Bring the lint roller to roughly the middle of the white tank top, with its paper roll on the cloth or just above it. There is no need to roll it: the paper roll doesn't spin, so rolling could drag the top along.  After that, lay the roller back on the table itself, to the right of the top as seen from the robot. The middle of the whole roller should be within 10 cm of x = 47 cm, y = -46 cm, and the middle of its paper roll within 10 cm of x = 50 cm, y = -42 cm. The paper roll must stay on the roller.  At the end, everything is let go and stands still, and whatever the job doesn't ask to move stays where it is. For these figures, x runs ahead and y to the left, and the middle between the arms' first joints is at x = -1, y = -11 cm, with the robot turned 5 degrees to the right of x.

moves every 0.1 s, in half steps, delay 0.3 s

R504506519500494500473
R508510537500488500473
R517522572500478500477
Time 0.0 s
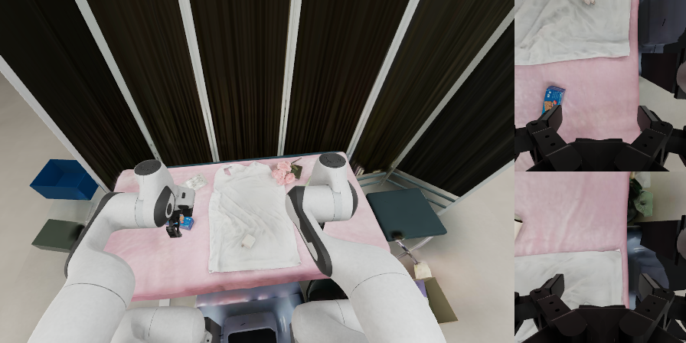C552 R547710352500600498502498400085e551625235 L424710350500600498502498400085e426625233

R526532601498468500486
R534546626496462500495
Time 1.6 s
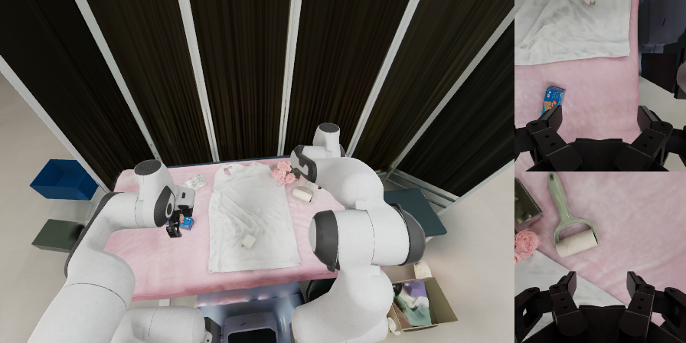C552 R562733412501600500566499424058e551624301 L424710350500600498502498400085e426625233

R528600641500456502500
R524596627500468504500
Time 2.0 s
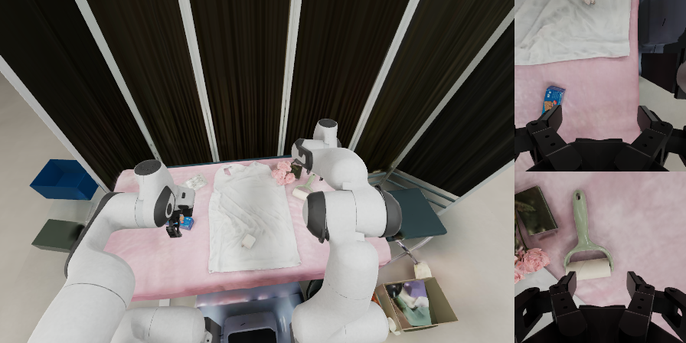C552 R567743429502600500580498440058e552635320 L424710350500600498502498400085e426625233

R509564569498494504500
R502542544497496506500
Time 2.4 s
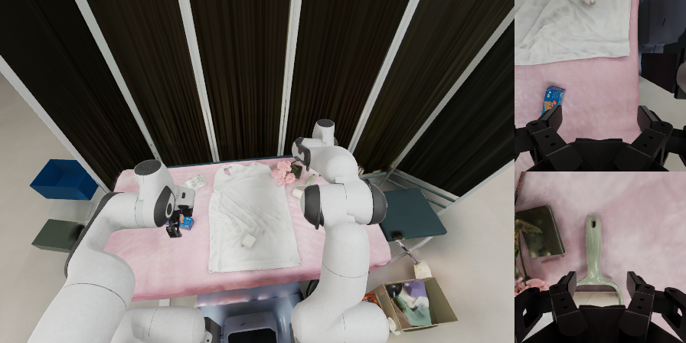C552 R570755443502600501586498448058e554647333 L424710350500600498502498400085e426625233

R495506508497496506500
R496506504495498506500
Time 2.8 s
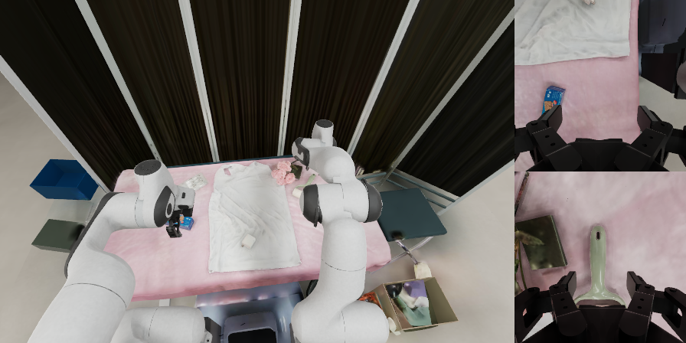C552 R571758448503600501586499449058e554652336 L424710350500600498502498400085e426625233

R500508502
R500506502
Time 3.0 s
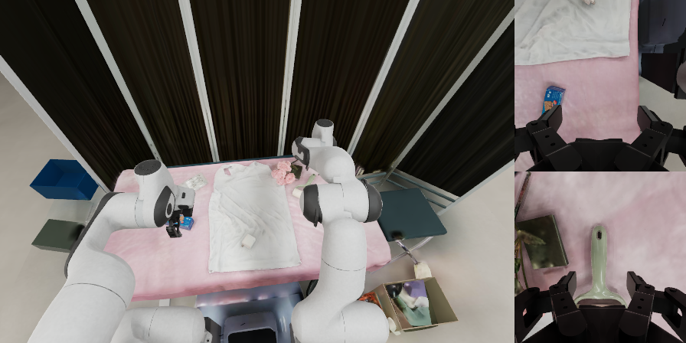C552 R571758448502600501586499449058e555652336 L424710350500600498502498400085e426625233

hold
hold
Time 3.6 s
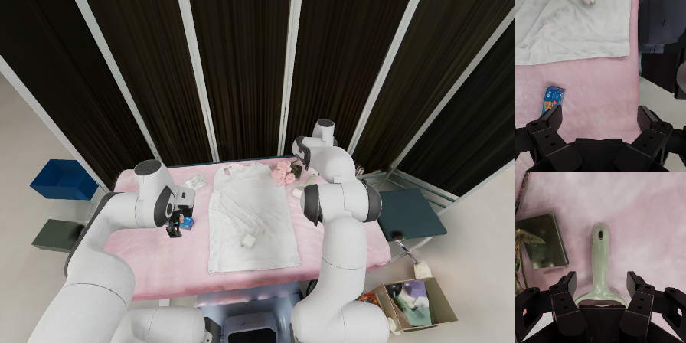C552 R570760448500600499586500450058e555654337 L424710350500600498502498400085e426625233

R500528498
R500558500
R502580500
R502574504
R503568510
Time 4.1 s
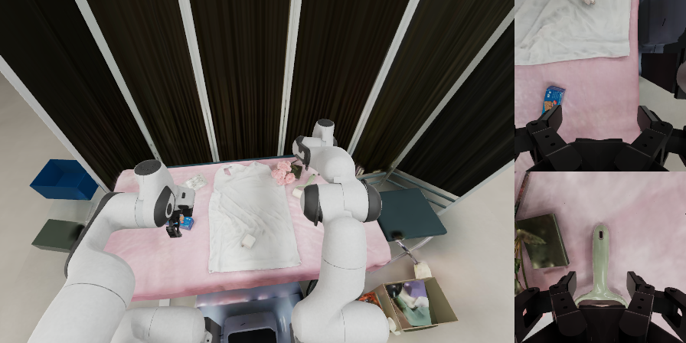C552 R570760448500600499586500450058e555654338 L424710350500600498502498400085e426625233

R503556514506502499500
R502546516506502499500
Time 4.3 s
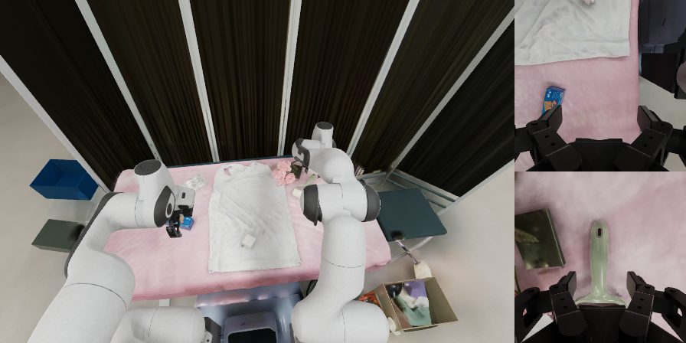C552 R570766447500600497586499450058e555656339 L424710350500600498502498400085e426625233

R502538516508502499500
R502534516508502499500
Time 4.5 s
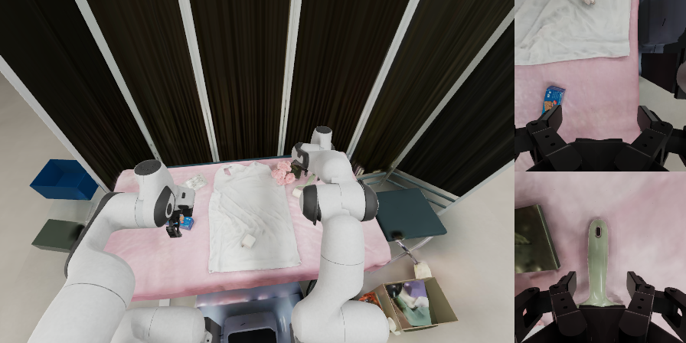C552 R570771446500600497586498450058e555659340 L424710350500600498502498400085e426625233

R502528516506502501500
R501526514506502501500
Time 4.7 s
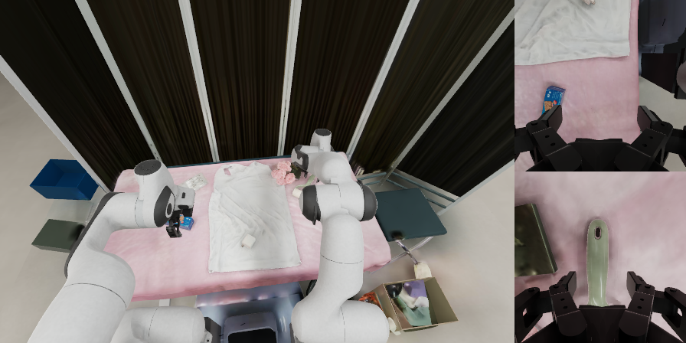C552 R570774446500600497586498450058e555660341 L424710350500600498502498400085e426625233

R503524514506502501500
R503524514506502499500
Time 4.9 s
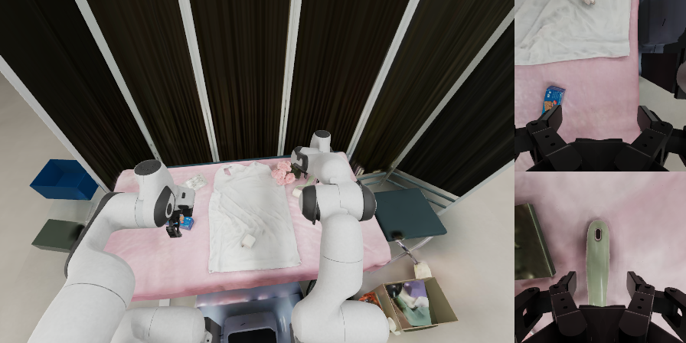C552 R570776447500600497586498450058e556661342 L424710350500600498502498400085e426625233

R503524514506502499500
R500518516506502499500
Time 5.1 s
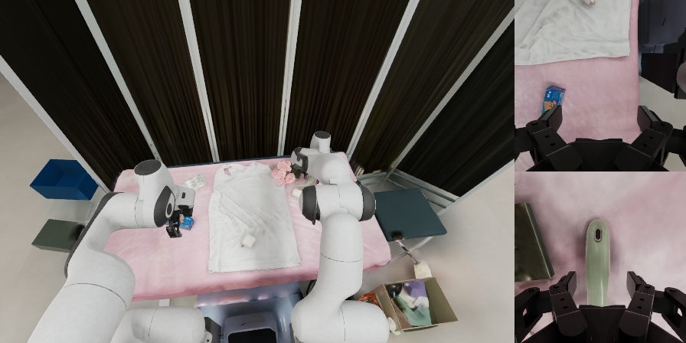C552 R570778447500600497586499450058e556662342 L424710350500600498502498400085e426625233

R500514516508502499500
R500508516508502499460
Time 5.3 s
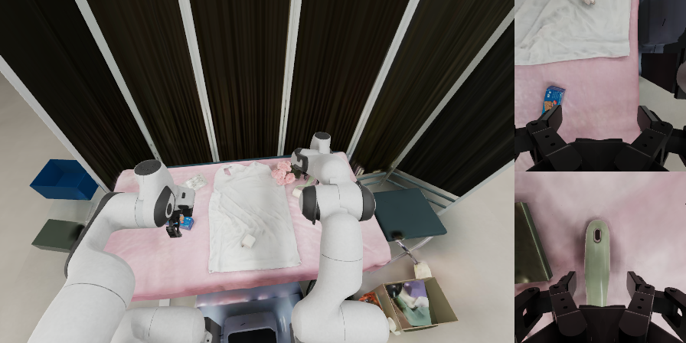C552 R571779447500600496586499449058e556663343 L424710350500600498502498400085e426625233

R501506514506502499460
R501504512506502499460
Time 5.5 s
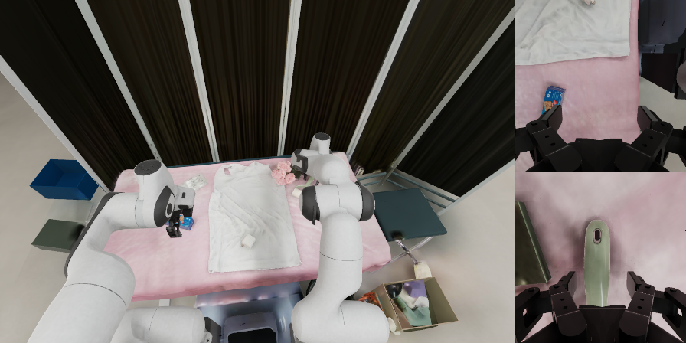C552 R571780447500600496586498449058e556664343 L424710350500600498502498400085e426625233

R501504512506502499460
R501504510506502499464
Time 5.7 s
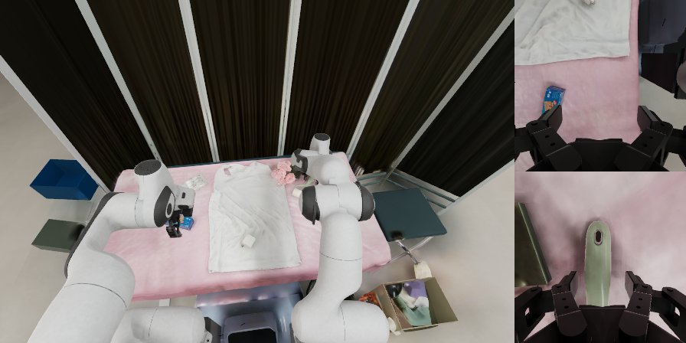C552 R571781447500600497586499450050e556664343 L424710350500600498502498400085e426625233

R501504506504502500473
R500506502502502500473
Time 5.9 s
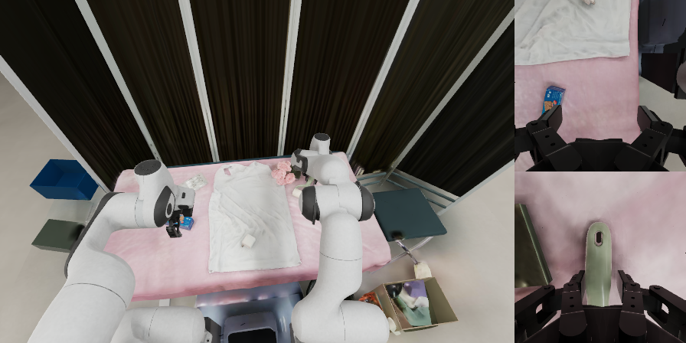C552 R571781448500600498586499450032e556664343 L424710350500600498502498400085e426625233

R500506500500502500473
R500506498
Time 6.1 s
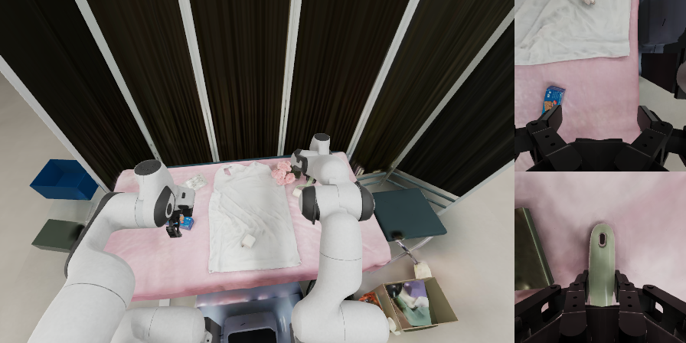C552 R571781448500600499586500450027e556664343 L424710350500600498502498400085e426625233

R500506498
R500504498
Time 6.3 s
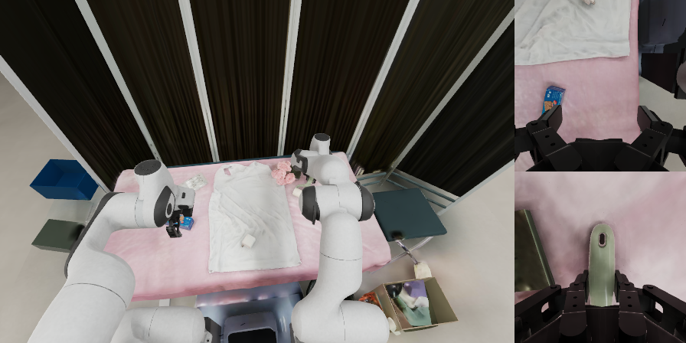C552 R571781449500600500586500449027e556664343 L424710350500600498502498400085e426625233

R500504498
R500504498
R500504498
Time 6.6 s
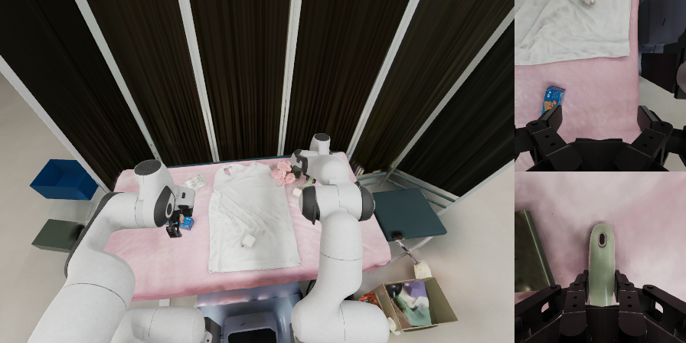C552 R571781449500600500586500449027e556664343 L424710350500600498502498400085e426625233

R500504498
R500504498
R500504498
R500504498
R500504498
R500504498
R501488494
R501470490
R500434482
R499400472
R493360451
R487332428498502500490
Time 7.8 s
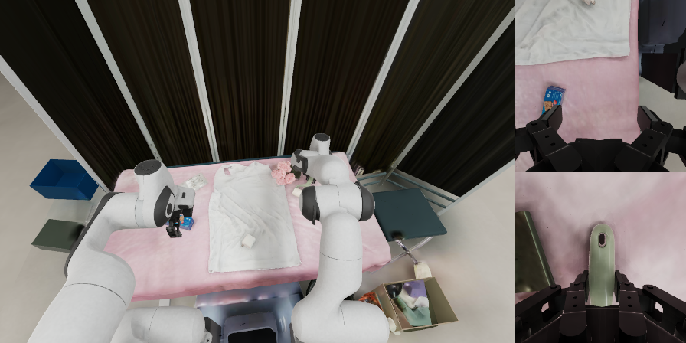C552 R571780449500600500586500449027e556664343 L424710350500600498502498400085e426625233

R472326401494504499490
R456332379492506499490
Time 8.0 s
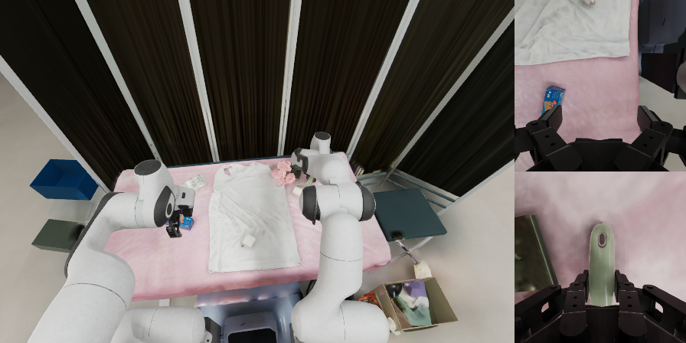C552 R571777450500600501586501448027e556662342 L424710350500600498502498400085e426625233

R429358364492508499490
R408382356492508497490
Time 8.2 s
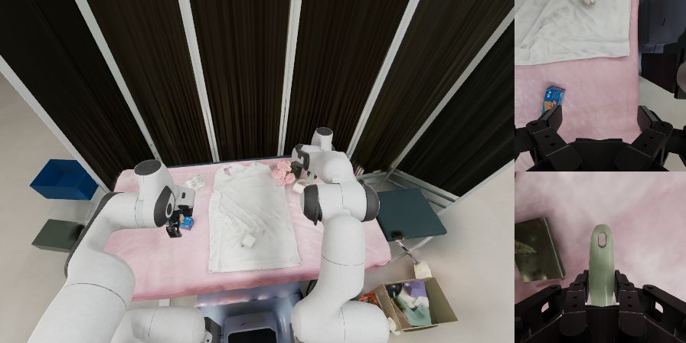C552 R570767449500600503585502447027e556656338 L424710350500600498502498400085e426625233

R385414362492508497490
R372434371492508495490
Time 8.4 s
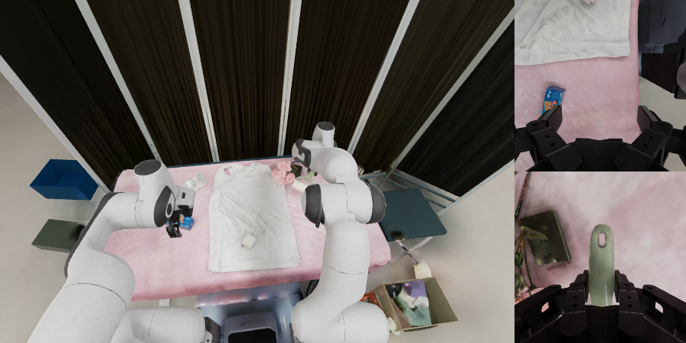C552 R568756444499600503584503445027e554647332 L424710350500600498502498400085e426625233

R362452390492508495490
R360464410494508495490
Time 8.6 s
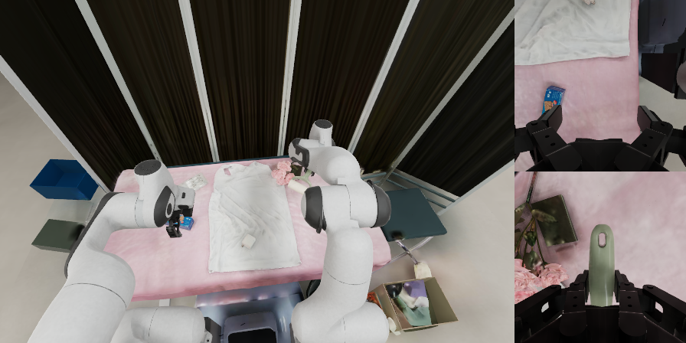C552 R560749437498600503582503443027e552640326 L424710350500600498502498400085e426625233

R362472432496510496490
R364476448499510494490
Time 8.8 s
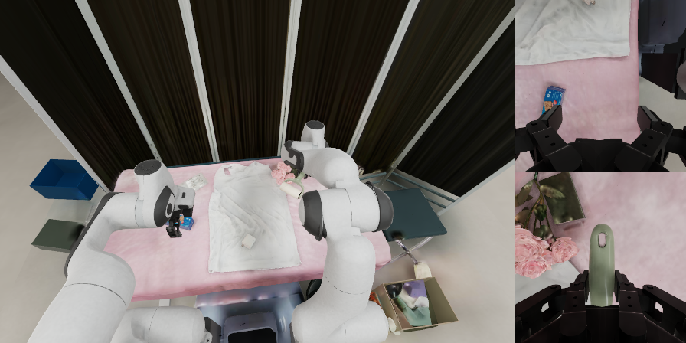C552 R549746431498600502581503441027e549635320 L424710350500600498502498400085e426625233

R367480465499510494490
R368480477501510494490
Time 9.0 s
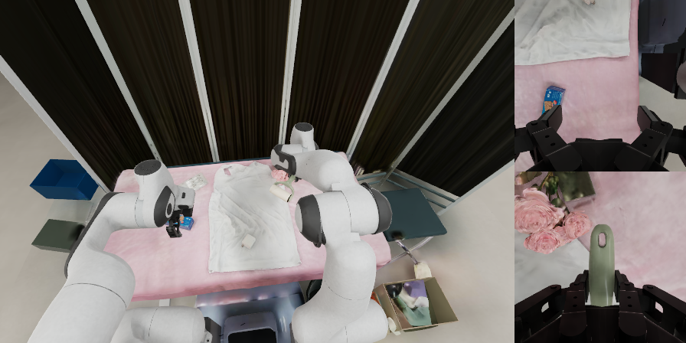C552 R537744426497600500579502439027e546633317 L424710350500600498502498400085e426625233

R381480488501508494490
R395480502501506494490
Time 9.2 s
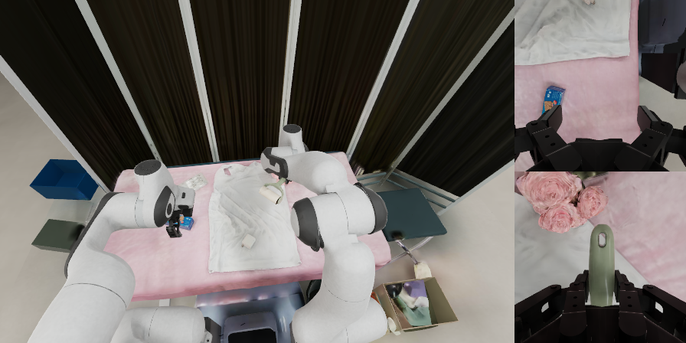C552 R525744424497600500577502437027e543632316 L424710350500600498502498400085e426625233

R425484509501504494490
R446486513499502494490
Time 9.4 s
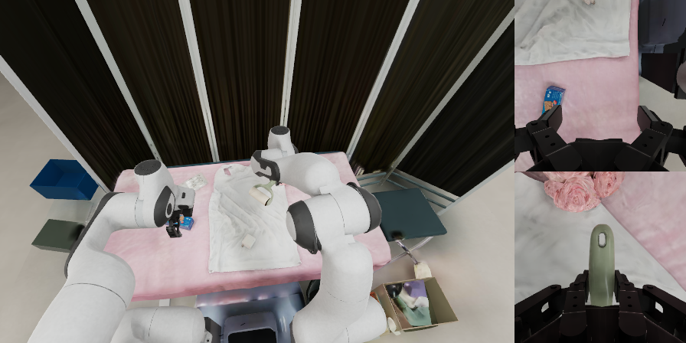C552 R514744422497600500575502434027e540632316 L424710350500600498502498400085e426625233

R477488510497500492490
R495486506497500492490
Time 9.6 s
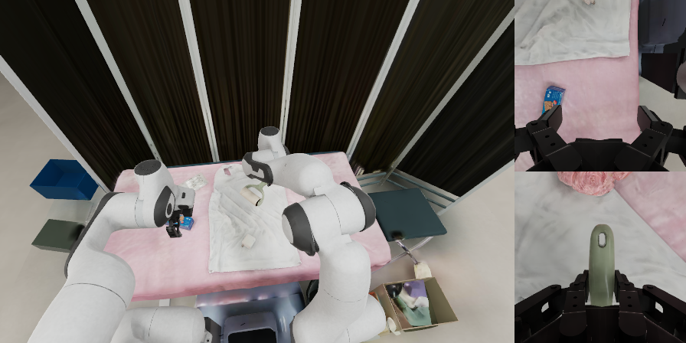C552 R505743421497600501574503433027e538633316 L424710350500600498502498400085e426625233

R508486501497498492490
R511482495497498492490
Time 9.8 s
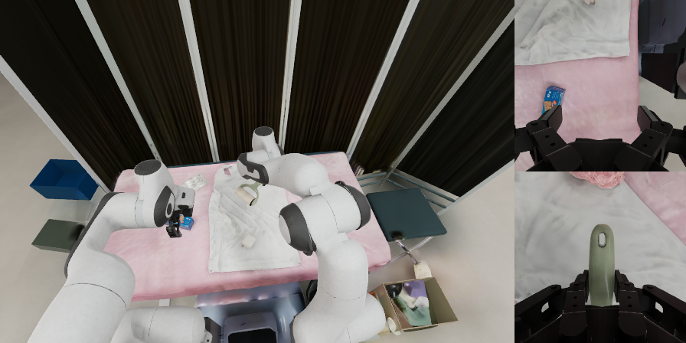C552 R500744422496600501574503432027e536634317 L424710350500600498502498400085e426625233

R511482493497498492490
R511480493497498494490
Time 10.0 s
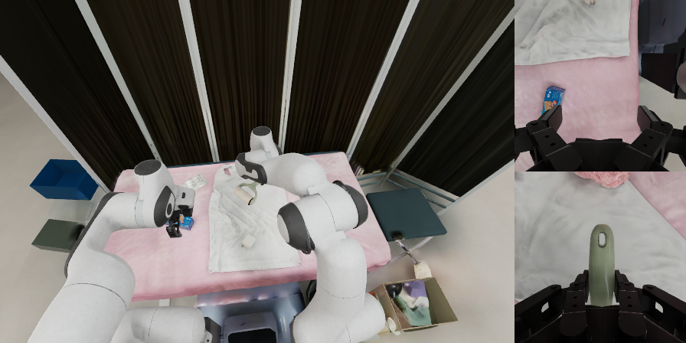C552 R499744423497600502573504432027e536635318 L424710350500600498502498400085e426625233

R509482493497498494490
R507486493
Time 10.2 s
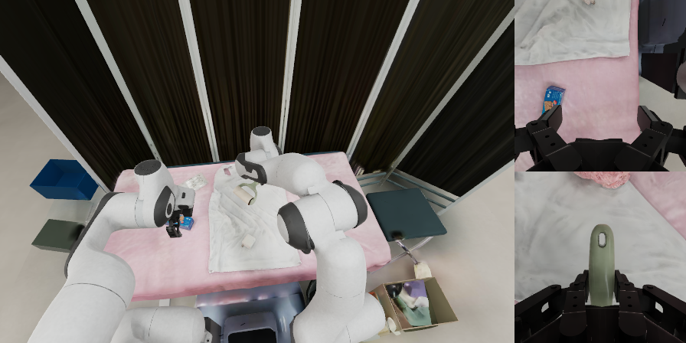C552 R499744424497600502573503432027e536635318 L424710350500600498502498400085e426625233

R505490492
R505494492
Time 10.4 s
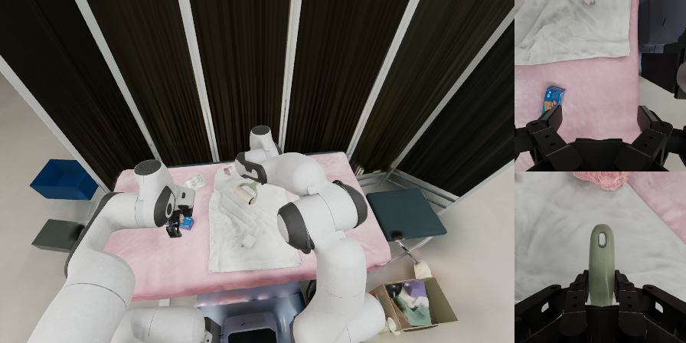C552 R499743424498600501574502432027e536635318 L424710350500600498502498400085e426625233

R505496494
R505498494
